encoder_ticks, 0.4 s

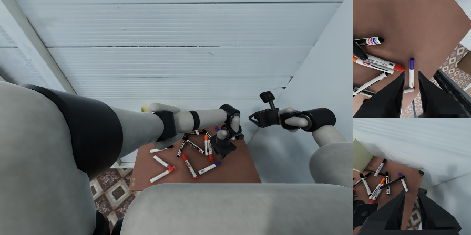R joints 16 51 24 -133 42 59 -18, 511 -307 193, 68 26 -69, 34 -94 -2, 29. L joints -42 -15 -71 -59 53 76 1, 379 -148 70, -15 -8 -98, -88 -44 17, 29. Torso joints 692. Base. Camera 63 58 654, 70 0 -72, 0 -100 0
2234,2625,2324,534,2531,2716,1846,29,1572,1879,1240,1381,2652,2917,2055,29,692,0,0,2048

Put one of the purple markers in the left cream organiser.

2230,2640,2321,539,2547,2718,1862,30,1549,1839,1181,1444,2670,2887,2035,30,692,0,0,2048
